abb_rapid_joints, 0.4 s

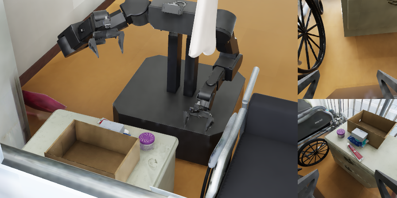R joints -57 48 25 -132 -73 -25 80, 506 -166 237, 66 55 -52, 64 -77 0, 99. L joints -35 -3 -6 120 -1 1 -35, 348 174 -198, 76 -7 -65, -9 -100 0, 99. Torso joints 300. Base. Camera 1954 561 1230, -74 -29 -61, -36 93 0
T_ROB_R: MoveAbsJ [-57.0,47.6,25.3,-132.0,-73.3,-25.3,80.2], vmax, fine, tool0;
T_ROB_R: g_MoveTo 99.1;
T_ROB_L: MoveAbsJ [-34.9,-3.2,-5.5,119.8,-0.6,1.1,-34.9], vmax, fine, tool0;
T_ROB_L: g_MoveTo 98.9;
Set_torso [300.0];
Set_base [0.0,0.0,0.0];

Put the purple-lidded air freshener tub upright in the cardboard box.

T_ROB_R: g_MoveTo 99.0;
Set_base [19.4,0.0,0.0];
